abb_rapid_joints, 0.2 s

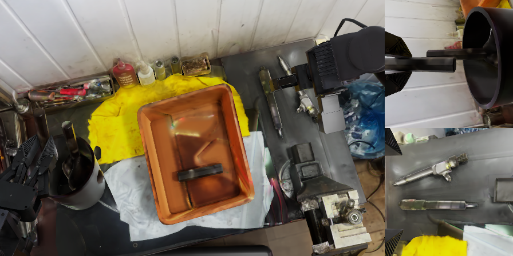R joints -83 -38 85 -72 52 -60 48, 542 -192 126, 26 5 -97, -21 98 0, 103. L joints -81 130 -112 -147 -112 2 -9, 355 366 275, 91 -17 -38, 20 98 3, 22. Camera 170 65 1073, 26 0 -97, 0 -100 0
T_ROB_R: MoveAbsJ [-83.1,-38.0,85.3,-71.8,52.3,-60.4,48.4], vmax, fine, tool0;
T_ROB_R: g_MoveTo 103.0;
T_ROB_L: MoveAbsJ [-81.0,130.3,-111.7,-147.1,-111.9,2.4,-8.7], vmax, fine, tool0;
T_ROB_L: g_MoveTo 21.6;

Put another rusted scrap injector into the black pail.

T_ROB_L: MoveAbsJ [-82.6,131.7,-117.1,-145.2,-113.6,7.6,-8.9], vmax, fine, tool0;
T_ROB_L: g_MoveTo 0.2;
